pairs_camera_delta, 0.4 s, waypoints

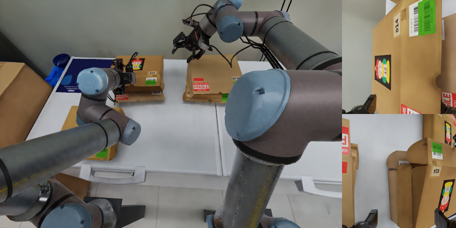R 43 -279 768, -57 41 71, -82 -29 -49, 88. L -220 -178 740, 2 -28 96, 0 96 28, 88. Camera 750, -2 -50 -87

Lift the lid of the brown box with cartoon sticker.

R: position x=+0 y=+0 z=+0 rotation rx=-0.1 ry=+0.0 rz=+0.1 | L: position x=-4 y=-115 z=-78 rotation rx=-15.7 ry=+0.2 rz=+0.3
